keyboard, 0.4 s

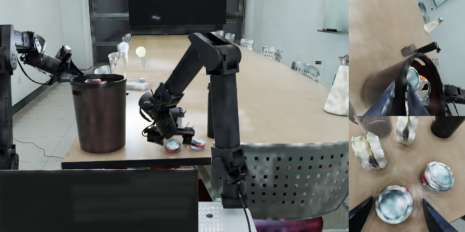R -5 462 1182, 21 77 60, 95 -2 -31, 79. L -340 245 1292, 80 46 37, 59 -70 -41, 19. Camera 488, 0 29 96, 100 1 0

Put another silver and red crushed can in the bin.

R> d1 f4 w3 x20 L> x4
